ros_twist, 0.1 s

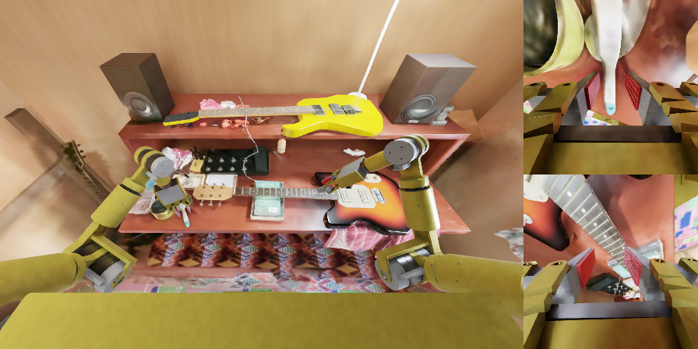R 531 -263 143, 28 41 -87, -82 58 1, 43. L 476 358 23, 1 -1 -100, 46 -89 1, 37. Base. Head 0 49. Camera 62 0 752, 66 0 -75, 0 -100 0

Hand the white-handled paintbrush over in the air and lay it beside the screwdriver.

right_twist: {linear: {x: 0.000, y: 0.000, z: 0.000}, angular: {x: 0.00, y: 0.00, z: 0.00}}
right_gripper: {position: 0.045}
left_twist: {linear: {x: -0.002, y: 0.000, z: -0.006}, angular: {x: 0.00, y: 0.00, z: 0.00}}
left_gripper: {position: 0.032}
cmd_vel: {linear: {x: 0.000, y: 0.000}, angular: {z: 0.00}}
head: {pan: 0.00, tilt: 0.00}
